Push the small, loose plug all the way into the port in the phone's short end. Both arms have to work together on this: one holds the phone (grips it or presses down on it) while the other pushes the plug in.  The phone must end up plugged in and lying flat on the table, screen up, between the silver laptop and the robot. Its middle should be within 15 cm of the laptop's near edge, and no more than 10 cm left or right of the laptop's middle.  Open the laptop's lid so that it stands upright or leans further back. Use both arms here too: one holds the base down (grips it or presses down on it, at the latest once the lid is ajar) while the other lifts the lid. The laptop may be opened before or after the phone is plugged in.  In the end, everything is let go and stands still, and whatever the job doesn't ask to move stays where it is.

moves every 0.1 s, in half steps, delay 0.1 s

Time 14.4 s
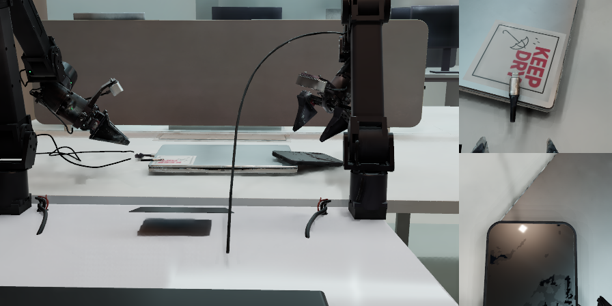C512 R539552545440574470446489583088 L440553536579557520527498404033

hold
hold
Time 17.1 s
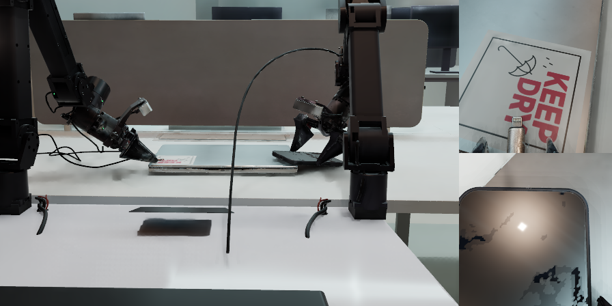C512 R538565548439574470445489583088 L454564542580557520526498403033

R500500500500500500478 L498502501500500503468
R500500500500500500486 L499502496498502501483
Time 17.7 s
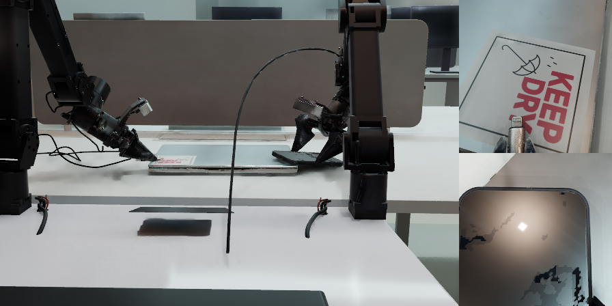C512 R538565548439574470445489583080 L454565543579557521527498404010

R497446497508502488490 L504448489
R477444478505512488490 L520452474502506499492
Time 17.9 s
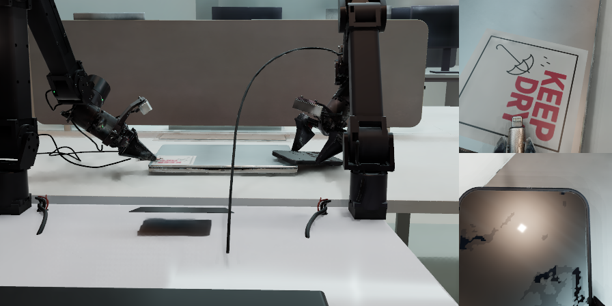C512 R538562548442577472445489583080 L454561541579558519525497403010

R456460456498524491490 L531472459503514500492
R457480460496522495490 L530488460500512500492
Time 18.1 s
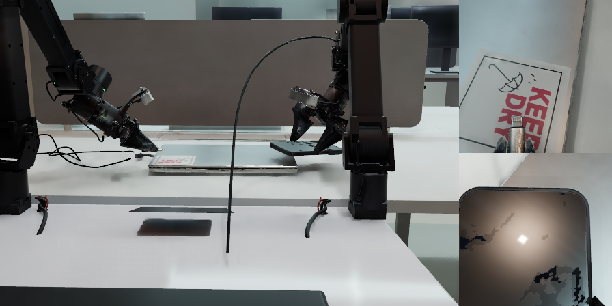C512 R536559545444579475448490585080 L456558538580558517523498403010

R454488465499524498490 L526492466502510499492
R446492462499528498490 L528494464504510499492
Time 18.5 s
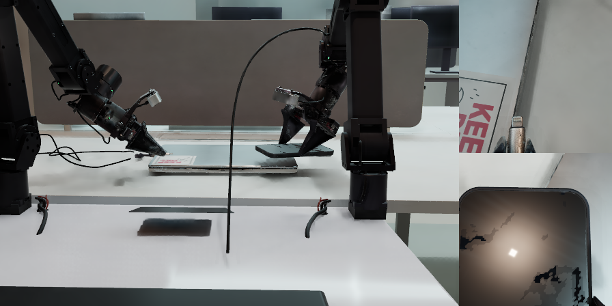C512 R527558535444581480460495591080 L461559529580559509514496401010

R458492477500522503490 L522492482505506496492
R448494468500526500490 L528492474505510496492
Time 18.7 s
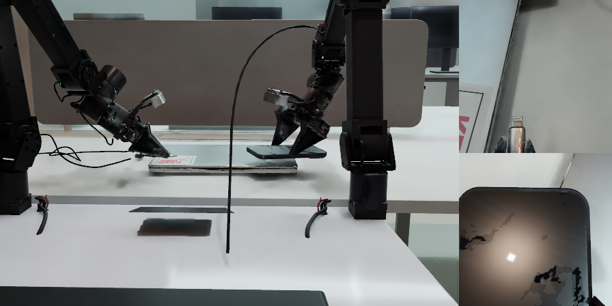C512 R523559532444581483466496594080 L463559526580559506511496401010

R438494455497528500490 L535492464505512496492
R458494477498522501490 L523490481506506498492
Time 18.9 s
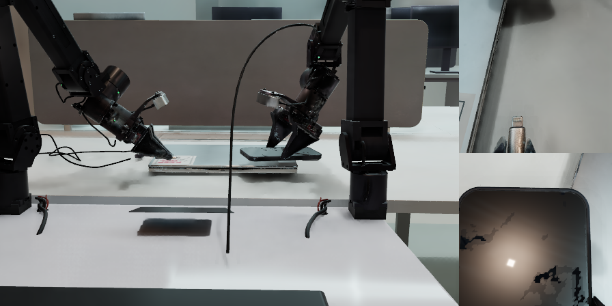C512 R517559526444582487474497597080 L467559521581559502506496400010

R461494480500524500490 L521492485505506496492
R452496470500526500490 L525496480505508496492
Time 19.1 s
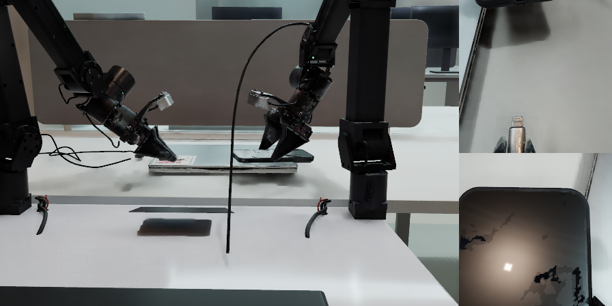C512 R515559524444582489479499598080 L468559519581559501504496400010

R440496458498528501490 L532500469505512496492
R461496480500522500490 L521498485505508496492
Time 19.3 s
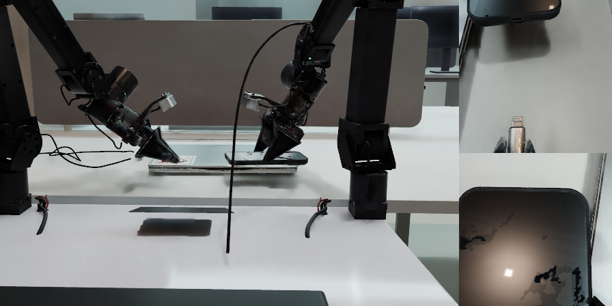C512 R509559517444583492487501599080 L471560515581559497499496400010

R462502485502524499490 L517502496505502496492
R455510480502526499490 L517508499505500496492
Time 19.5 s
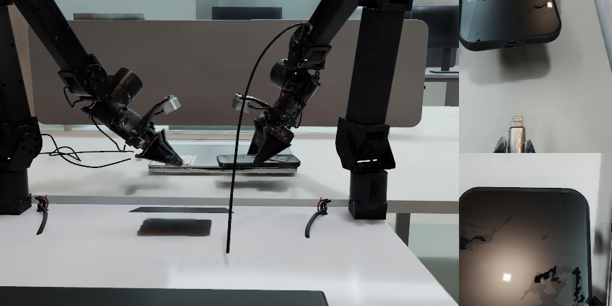C512 R507560516445583494492501600080 L471561514581559496497496400010

R458508480501522502490 L516506500505498496492
R474516500503516503490 L514506504506498495492
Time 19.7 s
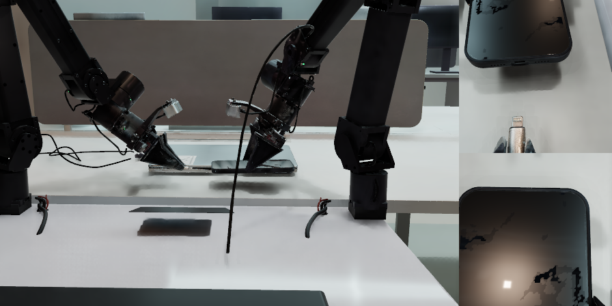C512 R504562512446584496498503600080 L472562512580559495497496400010

R485524513507508505490 L514508507506498495492
R487526513507504505490 L512508508505498496492
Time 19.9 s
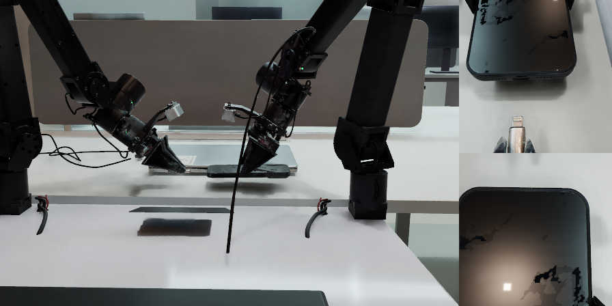C512 R502564511447584498502504600080 L473564512580559496497496400010

R489516514508502504490 L512504511505498496492
R489508514508500504490 L512504511503498495492
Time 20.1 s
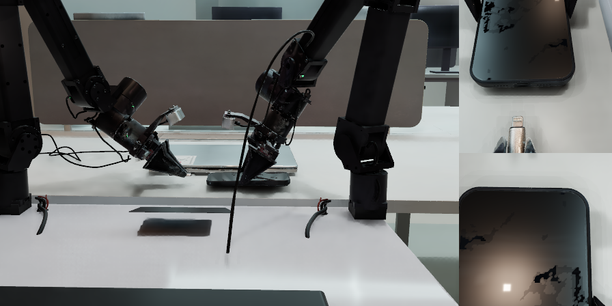C512 R502568510447585498503504600080 L473566512580559496497496400010

R490504513507500505490 L510506510503500495492
R492504512507500505490 L512504508505500496492
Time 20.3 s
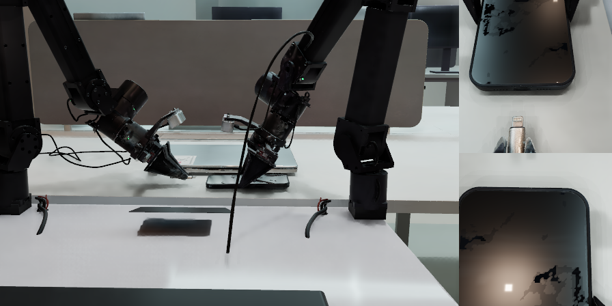C512 R502569511447585499503503600080 L474567512580559496498496400010

R493504511 L511502507506500495492
R495508509 L512500508506500495492
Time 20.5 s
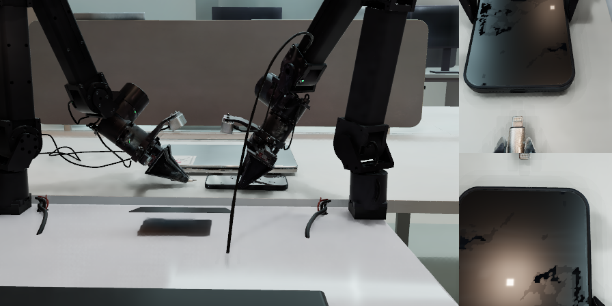C512 R501569511446584500503502600080 L474568512580559496497496400010

R498514507 L513500510505498496492
R501514504 L513494510503498495492
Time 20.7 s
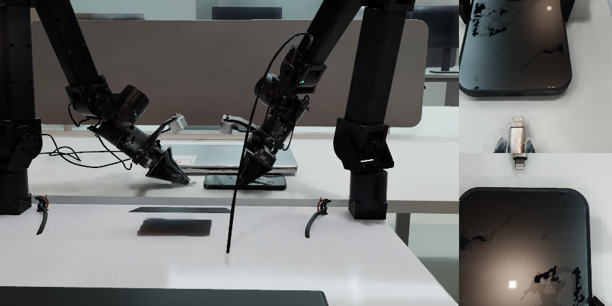C512 R500569512444583501503501600080 L475570512580559496497497400010

R505512503 L510490510503498495492
R508512504502502493490 L508492509505498496492
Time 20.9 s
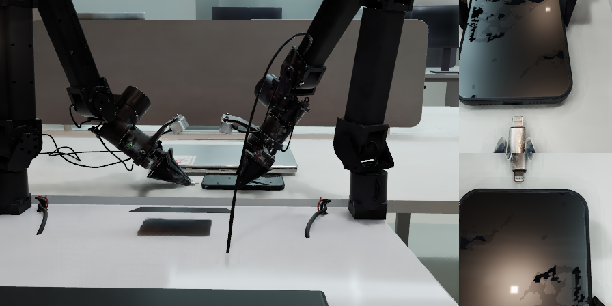C512 R500569512442582500502501600080 L475570512581559496497496400010

R510514502502502493490 L508492509505500496492
R510514502502502493490 L506492511505500496492
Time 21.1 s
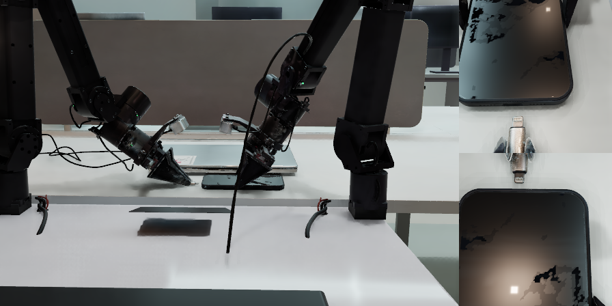C512 R500569512442582500502501600080 L475570512581559496497497400010

R510512502502502493490 L505492509
R510512502502502493490 L505492506
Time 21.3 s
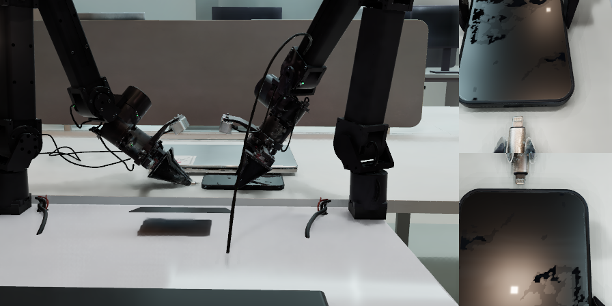C512 R500569512442582500502501600080 L476570512581559496497497400010

R510514502502502493490 L504494505
R510514502502502493490 L503496503
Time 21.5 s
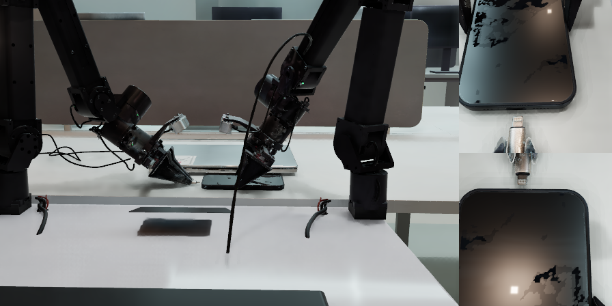C512 R500569512442582500502501600080 L476569513581558497497498400010

R508512501502502493490
R510512502502502493490
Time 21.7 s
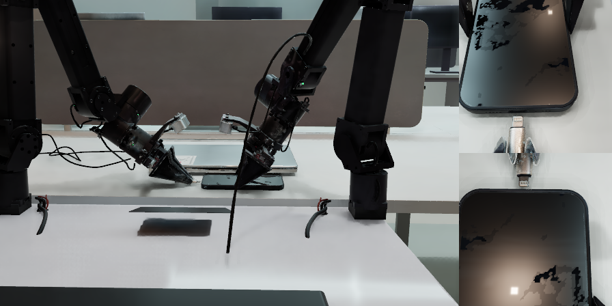C512 R499569512442581500502501600080 L476569513581558497497498400010

R510512502501502492490
R510512502502502493490
R510512502502502493490
R511512501501502492490
R511512501501502492490 L502500499500496500492
R511512501501502492490 L500500497500494500492
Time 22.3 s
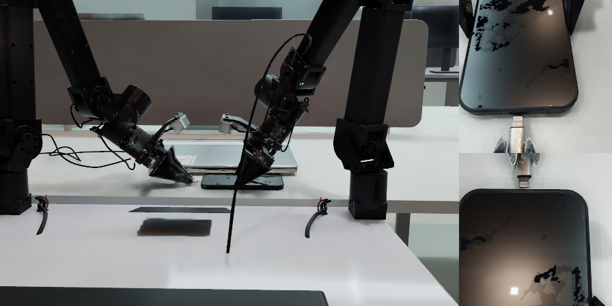C512 R499569512442581500502501600080 L476569513581558497498498400010

R511512501501502492490 L500502500
R511512501501502492490 L504502502
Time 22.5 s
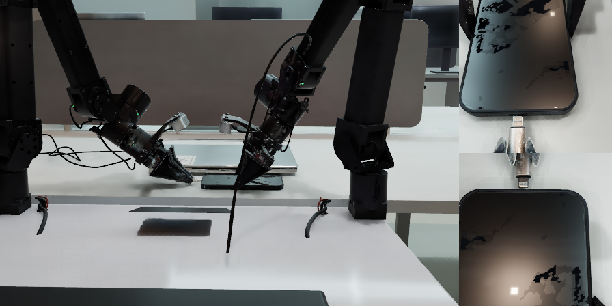C512 R499569512442581500502501600080 L476569513582558498499499400010

R511512501501502492490 L501502502
R511512501501502492490 L500504503
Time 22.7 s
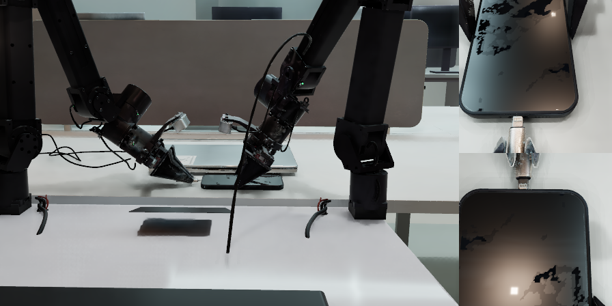C512 R499569512442581500502501600080 L477569513582558499499499400010

R511512501501502492490 L500504503
R511512501501502492490
R511512501501502492490
R511512501501502492490
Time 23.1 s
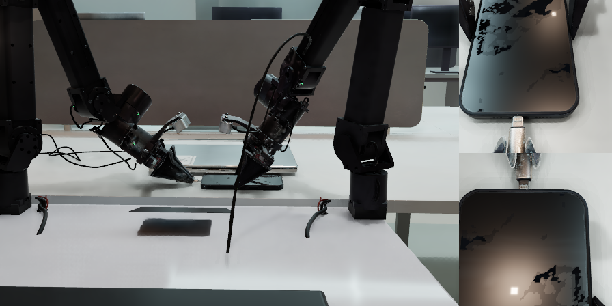C512 R499569512442581500502501600080 L477569513582558499500499400010

R511512501501502492490
R511512501501502492490
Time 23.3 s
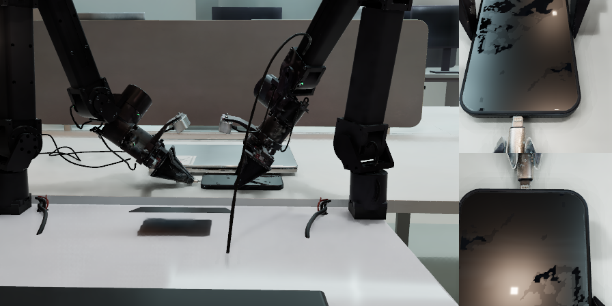C512 R499569512442581500502501600080 L477569513581558499500499400010

R511512501502502493490
R511512501501502492490
R511512501501502492490
R511512501502502493490
R513512500501502492490
R511512501501502492490 L504500499
R513512500501502492490 L507500499
